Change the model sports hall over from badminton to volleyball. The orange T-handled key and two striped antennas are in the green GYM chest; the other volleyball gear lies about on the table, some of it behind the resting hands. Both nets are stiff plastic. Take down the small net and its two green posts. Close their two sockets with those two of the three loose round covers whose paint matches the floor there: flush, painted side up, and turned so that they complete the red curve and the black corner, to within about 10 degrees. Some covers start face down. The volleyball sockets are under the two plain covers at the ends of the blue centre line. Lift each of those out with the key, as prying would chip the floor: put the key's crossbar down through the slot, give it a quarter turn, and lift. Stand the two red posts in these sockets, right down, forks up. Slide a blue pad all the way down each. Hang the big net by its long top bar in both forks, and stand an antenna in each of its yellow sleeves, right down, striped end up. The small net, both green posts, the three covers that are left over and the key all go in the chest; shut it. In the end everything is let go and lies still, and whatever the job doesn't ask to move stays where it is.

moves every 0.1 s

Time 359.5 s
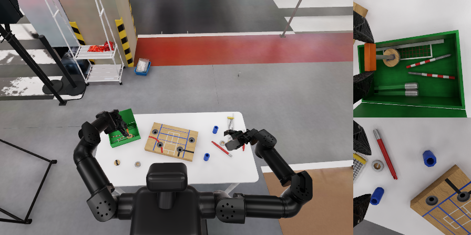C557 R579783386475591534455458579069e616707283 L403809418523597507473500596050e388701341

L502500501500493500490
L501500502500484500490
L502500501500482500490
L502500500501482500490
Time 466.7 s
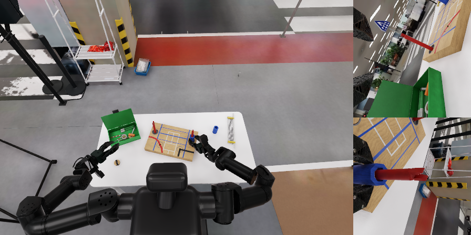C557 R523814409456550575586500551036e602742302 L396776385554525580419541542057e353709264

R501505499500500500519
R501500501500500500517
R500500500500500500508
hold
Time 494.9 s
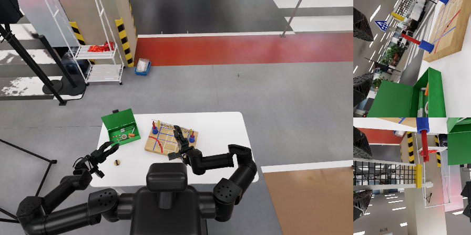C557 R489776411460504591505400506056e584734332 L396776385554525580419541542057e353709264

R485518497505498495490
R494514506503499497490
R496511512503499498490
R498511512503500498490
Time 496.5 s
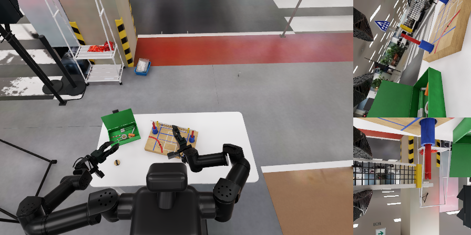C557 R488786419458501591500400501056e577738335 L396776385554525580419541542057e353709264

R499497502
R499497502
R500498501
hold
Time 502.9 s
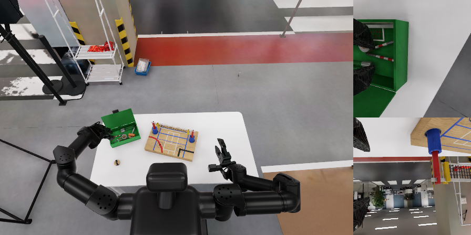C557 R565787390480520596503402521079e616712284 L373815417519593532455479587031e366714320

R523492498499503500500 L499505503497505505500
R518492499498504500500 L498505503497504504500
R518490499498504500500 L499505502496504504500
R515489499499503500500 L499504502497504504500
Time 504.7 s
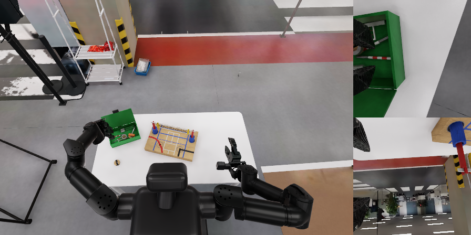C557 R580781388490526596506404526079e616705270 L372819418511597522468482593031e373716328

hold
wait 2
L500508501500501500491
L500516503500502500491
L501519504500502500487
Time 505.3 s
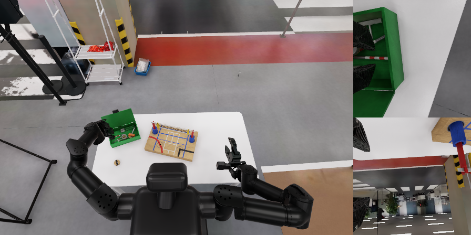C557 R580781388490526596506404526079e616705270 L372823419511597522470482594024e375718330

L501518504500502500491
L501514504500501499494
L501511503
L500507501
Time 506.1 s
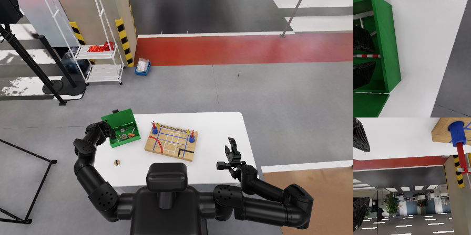C557 R580781388490526596506404526079e616705270 L372828421512597522471482594015e381723333

L502504498499500500483
L502504498499501500489
L501504498500501500495
L501504497500500500495
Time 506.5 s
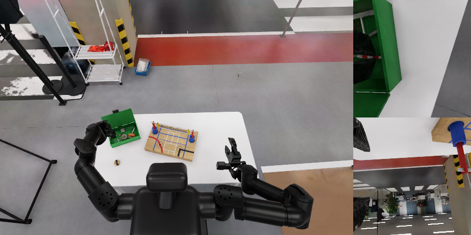C557 R580781388490526596506404526079e616705270 L373828422512597522471482594006e381723333

L502504497499500500495
L502504497
L501504497
L501487497
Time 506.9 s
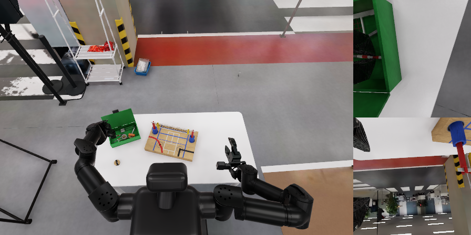C557 R580781388490526596506404526079e616705270 L373828421512597521471483594006e380722333

L502471497
L506459501501497498495
L513458501501494495495
L525460500499490492495
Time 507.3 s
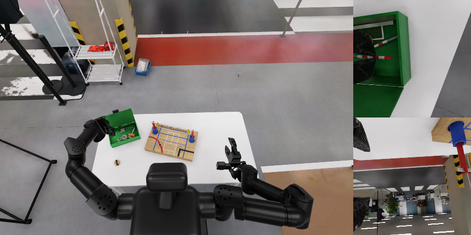C557 R580781388490526596506404526079e616705270 L376814420514597521463486592006e374713329

L532461501499486490495
L539463502499486488495
L538465501498486488495
L538468500497485489495
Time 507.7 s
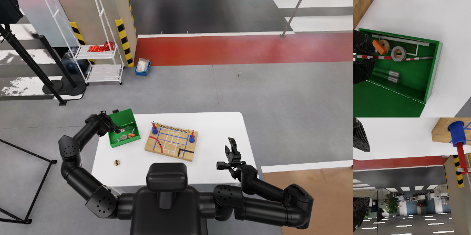C557 R580781388490526596506404526079e616705270 L391801418525595520442498581006e372707328

L539470501497485489495
L537474501498487490495
L535477501498489491495
L526483501498492493495
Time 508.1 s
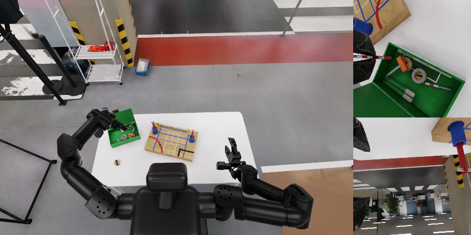C557 R580781388490526596506404526079e616705270 L405792417534592521428511569006e373704329

L526484502497492493495
L530484500496489492495
L525486502497491494495
L525487501497491493495
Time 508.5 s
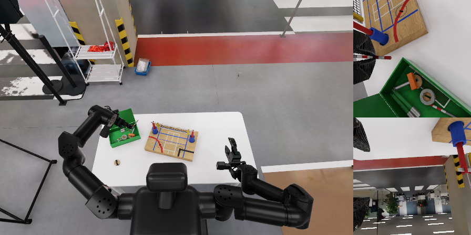C557 R580781388490526596506404526079e616705270 L416786417540589521421523557006e375704331

L530486500495489491495
L523489500496492493495
L523489501496491493495
L528488499494488492495
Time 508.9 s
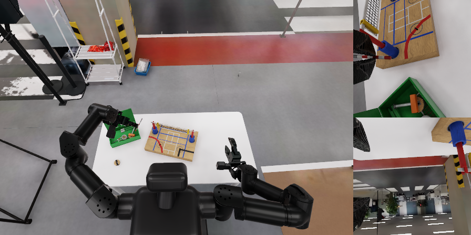C557 R580781388490526596506404526079e616705270 L427782416547586520417536542006e377704333

L522490501497493494495
L522491501496492493495
L529490499493488491495
L520493500495493494495
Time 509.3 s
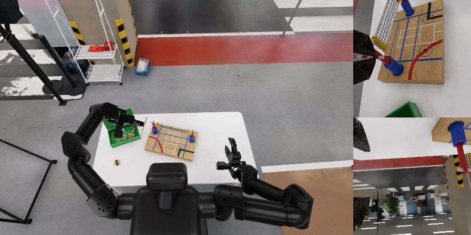C557 R580781388490526596506404526079e616705270 L438778415554582520417548528006e379706334

L519494500495493494495
L529490499492489491495
L519495500495493494495
L518497500495492494495
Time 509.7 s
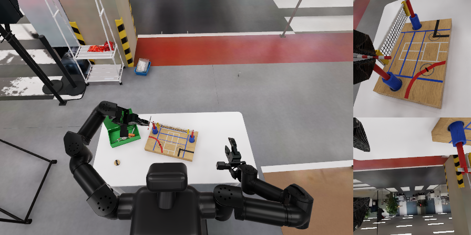C557 R580781388490526596506404526079e616705270 L448774415560578520420558513006e380708335

L527493499491488491495
L530494496489489490495
L530495496489489490495
L531495496489489490495
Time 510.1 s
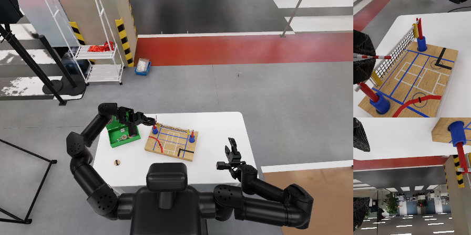C557 R580781388490526596506404526079e616705270 L461770414568571519430570490005e380711335

L530496495489490490495
L528497496488490491495
L528497496487490491495
L529496496487491490495
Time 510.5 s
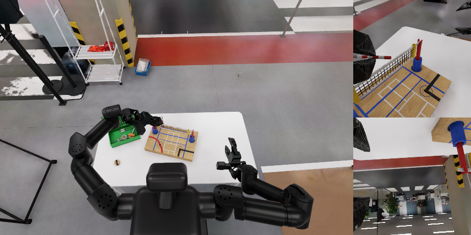C557 R580781388490526596506404526079e616705270 L473767413575563518444576466005e380714334

L530497495487491490495
L529498495487491490495
L528497494487492490495
L527497495486493490495
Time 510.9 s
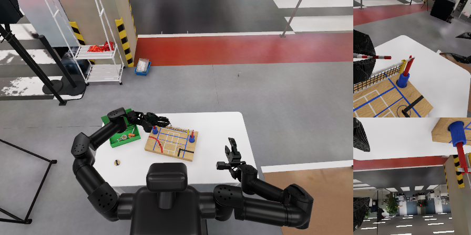C557 R580781388490526596506404526079e616705270 L484765412582555517462574445005e381717335

L527496496486493490495
L526497497486493490495
L525496497486493490495
L524497497485493490495
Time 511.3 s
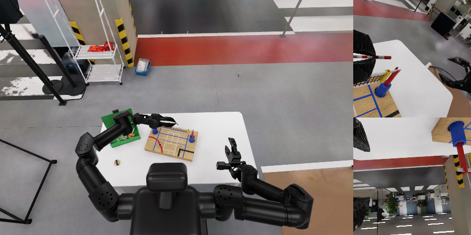C557 R580781388490526596506404526079e616705270 L495764411587546516479564426005e384720337

L524497496485494490495
L523498496485495491495
L522498497485495490495
L520498498485495490495
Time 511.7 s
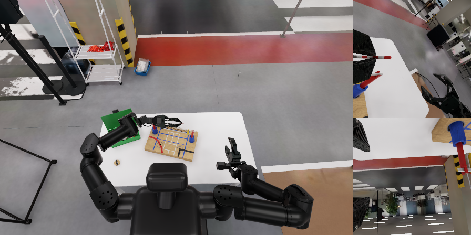C557 R580781388490526596506404526079e616705270 L504763410592537513494547412005e388724338

L518500499484495491495
L517499499484496491495
L515500499486496491495
L509501500491498495495
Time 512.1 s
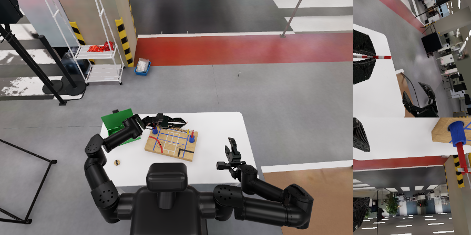C557 R580781388490526596506404526079e616705270 L511763409595528512504528404005e391728339

L507502499491498496495
L508500500490498494495
L508502499490498494495
L505501500494499496495
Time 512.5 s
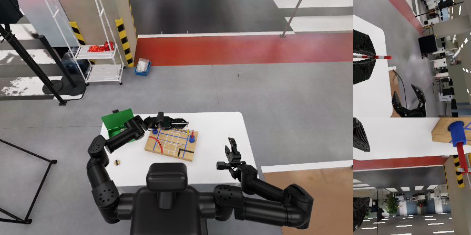C557 R580781388490526596506404526079e616705270 L514763409597523511508514401005e394731339

L504501500493499496495
L505501500490499494495
L506504499489499494495
L504503500493499497495
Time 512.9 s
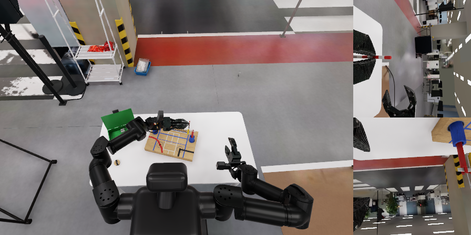C557 R580781388490526596506404526079e616705270 L516764409598517510510501401005e396734339

hold
L500498500
hold
hold
hold
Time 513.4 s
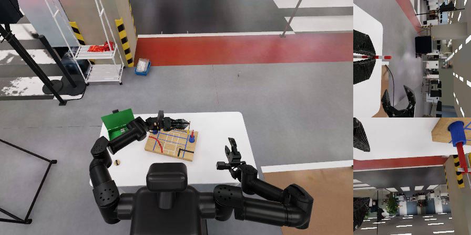C557 R580781388490526596506404526079e616705270 L516764409598517510510500401005e396734339

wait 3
L498503501
L497505501
L497507501
L497508501499500500495
L498508500
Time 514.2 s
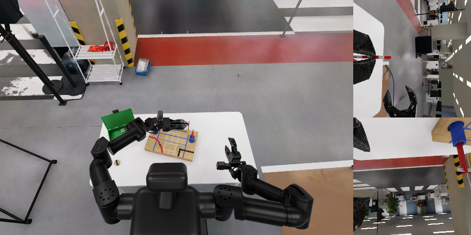C557 R580781388490526596506404526079e616705270 L514766409598517510510499401005e396735339

L501506500
L502505499
L501506499
L501507499
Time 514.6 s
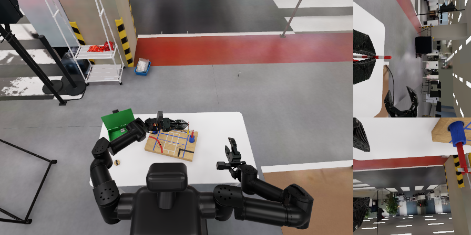C557 R580781388490526596506404526079e616705270 L514768410598517510511499401005e397736339

L502508498
L502506498
L501504499
L501502499
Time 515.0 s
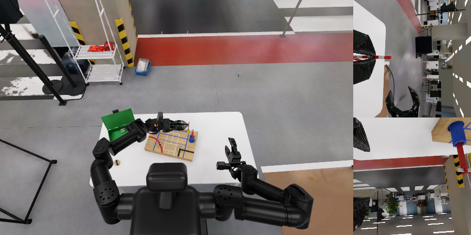C557 R580781388490526596506404526079e616705270 L514769410598517510511499401005e397736339

L501501499
L501501499
L501502499
L501501499
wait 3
L500505500
L500509500
L500512499
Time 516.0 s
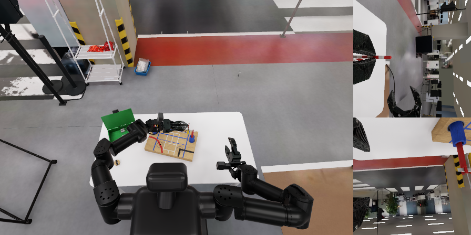C557 R580781388490526596506404526079e616705270 L515771409598517510510499401005e398737338

L499511500
L499511500
L500511500
L500507500499500500518
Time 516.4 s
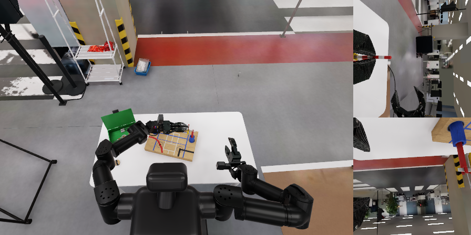C557 R580781388490526596506404526079e616705270 L515775409598517510510499401006e400739338

L500503500499500500518
L500500501500500500514
L500500501500500500506
hold
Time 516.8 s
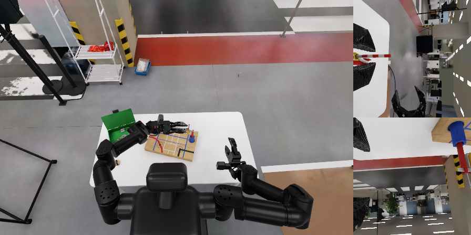C557 R580781388490526596506404526079e616705270 L515776409598517509510498401021e400739338

hold
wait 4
L485497498
L470495496
L471496499
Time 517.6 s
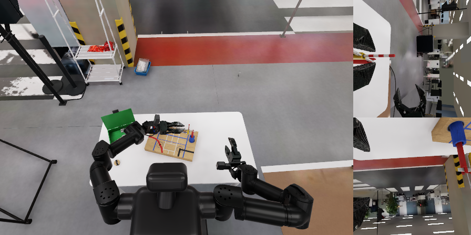C557 R580781388490526596506404526079e616705270 L508775409598518509510498401021e395738336

L473498498499499503500
L469499496498499505500
L462500498498498506500
L477500498498499504500
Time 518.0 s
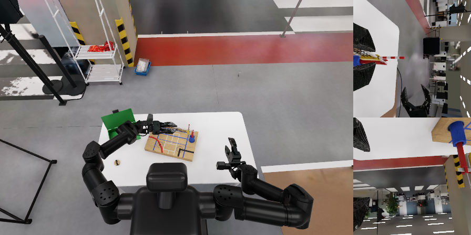C557 R580781388490526596506404526079e616705270 L495775408596524511512496401021e386734333

L478502498498500504500
L471504497497500506500
L461505500497498507500
L473502499498498505500
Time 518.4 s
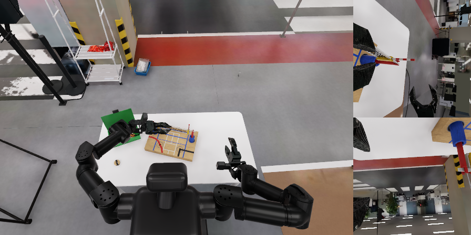C557 R580781388490526596506404526079e616705270 L484777407594532511514493401021e380730330

L474505499498498505500
L469507499497499507500
L462508501496498508500
L474504501498499505500
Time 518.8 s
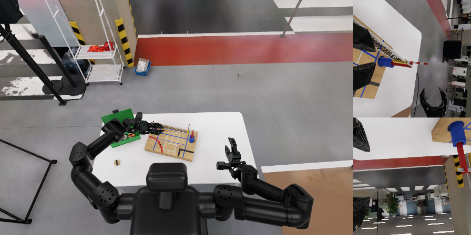C557 R580781388490526596506404526079e616705270 L472779407591540511516490402021e375726327

L475507501498499505500
L469511501497498507500
L461512504497497508500
L473508503498498506500
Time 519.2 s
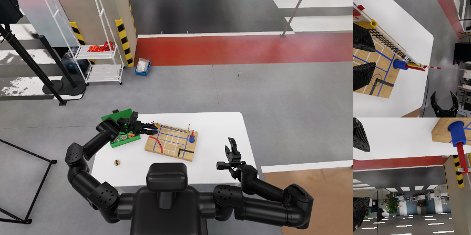C557 R580781388490526596506404526079e616705270 L460783408587549511519488403021e373723325

L474510503498498506505
L469512502497498507505
L462514505496496508500
L473510504498497505500
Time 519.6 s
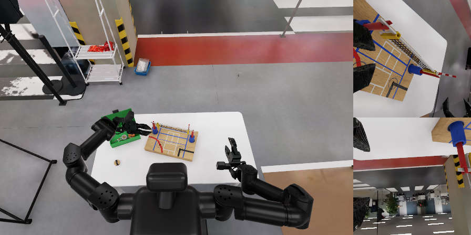C557 R580781388490526596506404526079e616705270 L449788409581557511523486404025e372721325

L474510503498498506500
L469514503497498508500
L464514505497496508500
L474510503497497506500
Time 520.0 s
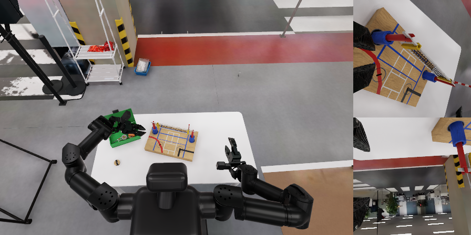C557 R580781388490526596506404526079e616705270 L438793411575565512527485405025e371720325

L473510502497497506500
L469512504497497508500
L465515504497496509500
L476509503498497506500
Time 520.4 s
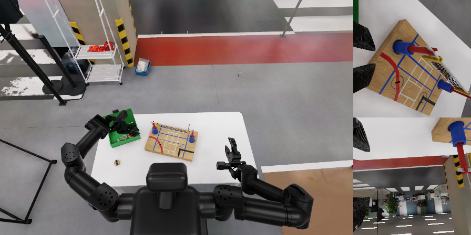C557 R580781388490526596506404526079e616705270 L426798412567573512533485407025e371719325

L476509501497498507500
L469512502497497509500
L466513503497496510500
L476509502497497507500
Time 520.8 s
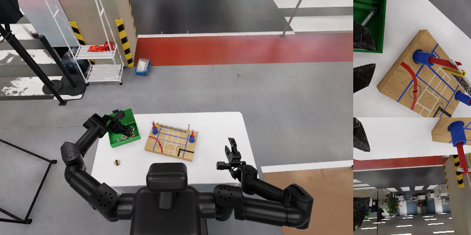C557 R580781388490526596506404526079e616705270 L414803413557581511539485409025e372718326

L477508502497496507505
L469512502497495510505
L464513502497495512500
L479508502498497508500
